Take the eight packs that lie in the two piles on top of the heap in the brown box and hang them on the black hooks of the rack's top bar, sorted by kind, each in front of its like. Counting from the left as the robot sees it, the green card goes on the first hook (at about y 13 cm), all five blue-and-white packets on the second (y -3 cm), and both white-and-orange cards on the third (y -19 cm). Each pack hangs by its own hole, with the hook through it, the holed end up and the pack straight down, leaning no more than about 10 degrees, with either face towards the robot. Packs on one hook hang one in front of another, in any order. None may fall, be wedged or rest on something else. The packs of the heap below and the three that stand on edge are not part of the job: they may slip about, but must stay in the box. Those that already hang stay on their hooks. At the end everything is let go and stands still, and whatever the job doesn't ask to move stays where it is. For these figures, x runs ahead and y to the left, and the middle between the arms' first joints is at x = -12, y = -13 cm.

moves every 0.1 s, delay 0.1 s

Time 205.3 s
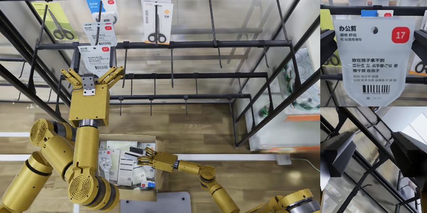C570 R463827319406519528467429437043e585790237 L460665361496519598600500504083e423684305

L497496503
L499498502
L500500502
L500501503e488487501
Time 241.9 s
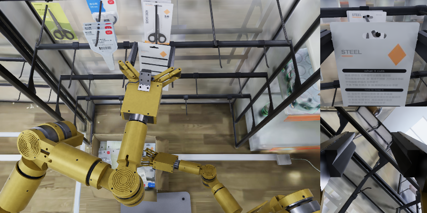C570 R463827318406522526466429438043e588791237 L500663362517517597599499483087e426669295

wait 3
L500500501
L501500501
L501501501
L502501502e495489495
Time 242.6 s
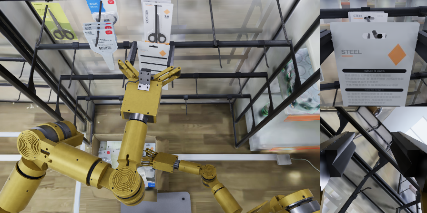C570 R463827318406522526466429438043e588791237 L500663363516517597599499484087e426668295

L502501502e494486494
L499496502
L501499501
L501500502
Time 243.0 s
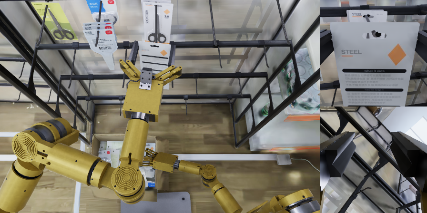C570 R463827318406522526466429438043e588791237 L501664364516518597599499484087e425665293

L501500502e496490495
L501501502e495488494
L499497503
L501500502
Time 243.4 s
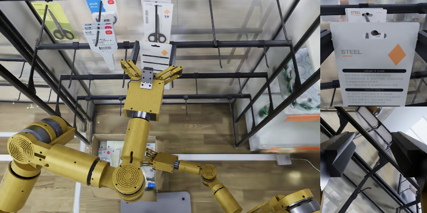C570 R463827318406522526466429438043e588791237 L501665364516518597599499484087e424663292

L501501502
Le497492496
L501500501e496491495
L500500500
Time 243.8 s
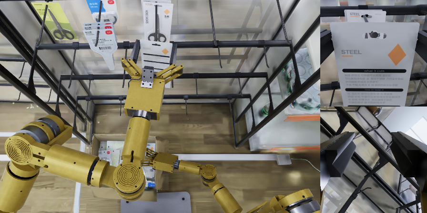C570 R463827318406522526466429438043e588791237 L502665365516518597599499484087e423662292

L500500500
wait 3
L501501500
L502501501
L502501502
L501500502e498492494
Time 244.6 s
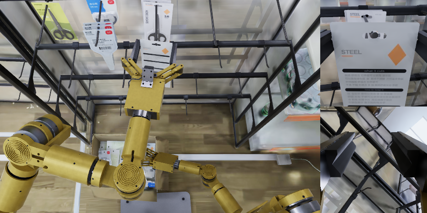C570 R463827318406522526466429438043e588791237 L502665365516517597599499484087e423661291

L501500501e497490493
L499498502
L500499502
hold
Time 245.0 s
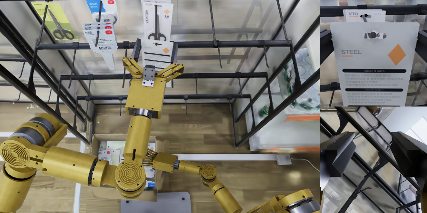C570 R463827318406522526466429438043e588791237 L502665366516517597599499484087e423659289

hold
L501500501
L500500502
L500500500
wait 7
L500500501
L500501502
L500501503
L500501503
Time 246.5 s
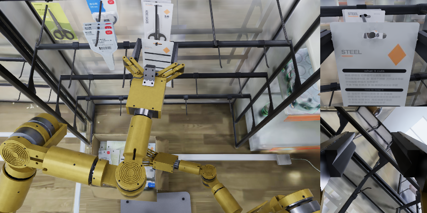C570 R463827318406522526466429438044e588791237 L503666366516517597599499484087e423659289

L499501503e497494497
L499501502e497493496
L498499502
L500500502
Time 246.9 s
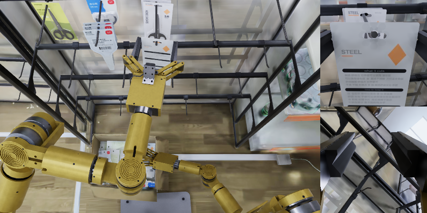C570 R463827318406522526466429438044e588791237 L502666368516518597599499484087e422658289

L500501503
L500501503
hold
L499501501e498494496
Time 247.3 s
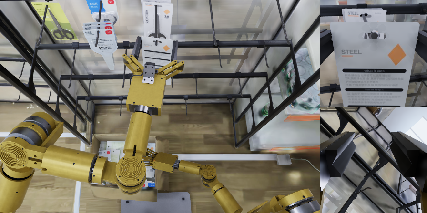C570 R463827318406522526466429438044e588791237 L503666368516517597599499484087e422658289

L500501502e498494496
L499499502
L499500502
L499501503
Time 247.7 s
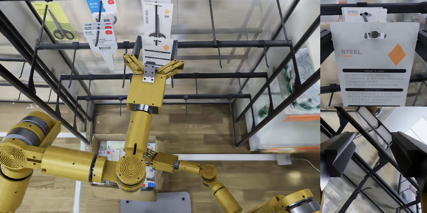C570 R463827318406522526466429438044e588791237 L502667369516518597599499484087e421657288

L500501502
hold
hold
hold
L500500500500500500514
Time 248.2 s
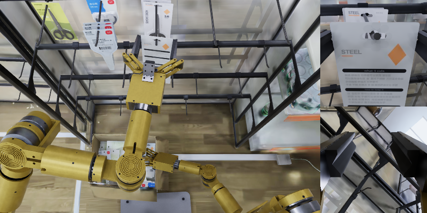C570 R463827318406522526466429438044e588791237 L502667370516517597599499484087e421657289

L500500500500500500505
hold
hold
hold
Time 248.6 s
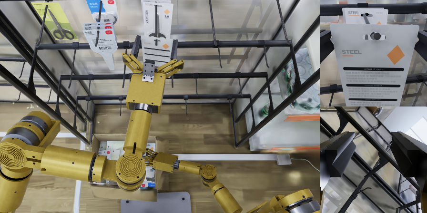C570 R463827318406522526466429438044e588791237 L502667370516517597599499484089e421657289

hold
L500499494502500500500
L499497488504500500500
L499497486505501500500
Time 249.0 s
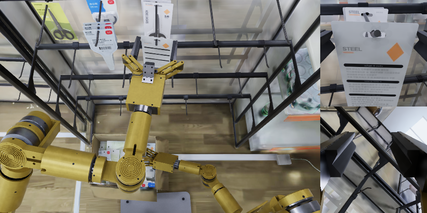C570 R463827318406522526466429438044e588791237 L502667368516515598599499484089e421657288

L499497486506501500500
L498498486506500500500
L499498485505500500500
L500498485505501500500
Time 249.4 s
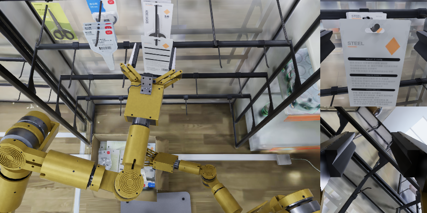C570 R463827318406522526466429438044e588791237 L501666361517506598599499483089e421656288

L500498490504501500500
L500500496502500500460
L500500500500500500460
L500500501500500500460
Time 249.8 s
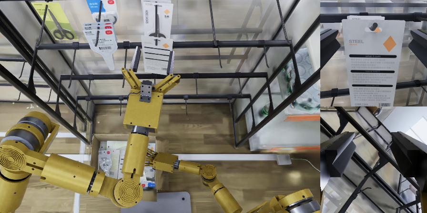C570 R463827318406522526466429438044e588791237 L501665359517504598599500483052e421656287

L499499501500500500474
L500500501500500500491e499495496
Le499495495
L499498505
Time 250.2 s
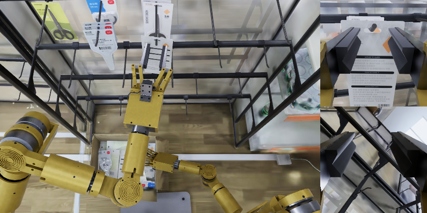C570 R463827318406522526466429438044e588791237 L501665360517503599599499483034e421655287

L500500509
L499501511
L498501512
L498500512
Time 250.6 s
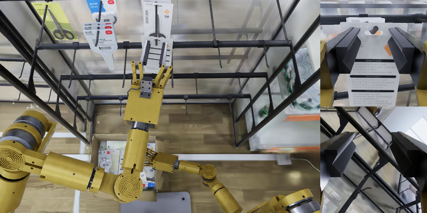C570 R463827318406522526466429438044e588791237 L501665364517503598598500483034e420655288

L499500512
L499501513
L498502515
L498501510
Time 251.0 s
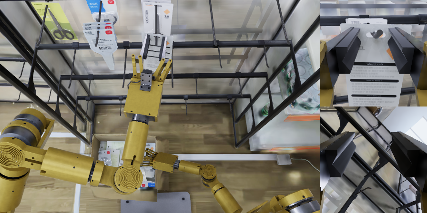C570 R463827318406522526466429438044e588791237 L501665369517503598599500483034e419656290

L498501510
L499501513
L499501510
L500500498
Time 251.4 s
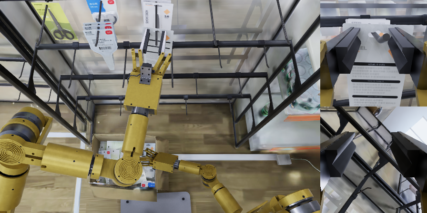C570 R463827318406522526466429438044e588791237 L501665372517503598599500483034e419657291

L501498489
L502497486
L503496486
L503497485
